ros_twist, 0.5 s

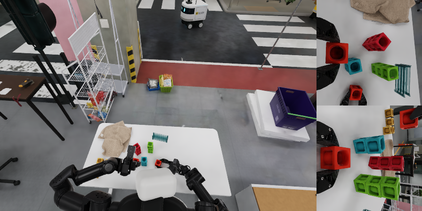R 427 1 20, 32 87 -38, 94 -35 1, 44. L 371 173 168, 49 -8 -87, -14 -99 1, 44. Camera -74 -26 1335, 66 4 -75, 8 -100 1

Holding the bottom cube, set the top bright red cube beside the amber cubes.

right_twist: {linear: {x: 0.000, y: 0.000, z: 0.000}, angular: {x: 0.00, y: 0.00, z: 0.00}}
right_gripper: {position: 0.037}
left_twist: {linear: {x: -0.055, y: 0.269, z: -0.067}, angular: {x: 0.00, y: 0.00, z: 0.17}}
left_gripper: {position: 0.020}
